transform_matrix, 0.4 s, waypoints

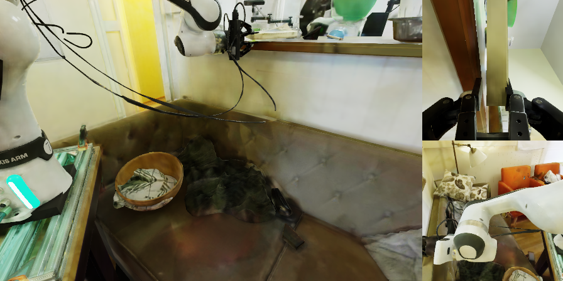R 780 361 640, 99 16 4, -3 -2 100, 28. Camera 272 -497 687, 28 83 -49, 94 -34 -3
matrix: -0.157 -0.034 0.987 0.780 0.988 -0.016 0.156 0.361 0.010 0.999 0.036 0.640; gripper: 0.028

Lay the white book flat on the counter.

matrix: -0.157 -0.009 0.988 0.778 0.988 0.003 0.157 0.366 -0.005 1.000 0.008 0.637; gripper: 0.000
